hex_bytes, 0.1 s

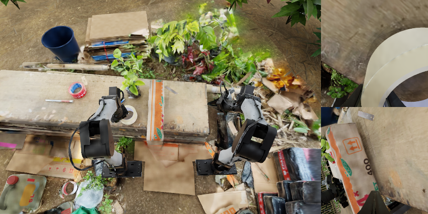R 265 800 441, -72 56 40, 48 83 -30, 0. L -242 895 399, -5 99 11, 83 -2 56, 19. Camera 951, -1 88 47, 100 1 0

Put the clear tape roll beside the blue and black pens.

800800800800800800FFF7F67FA83A8177CD807F03
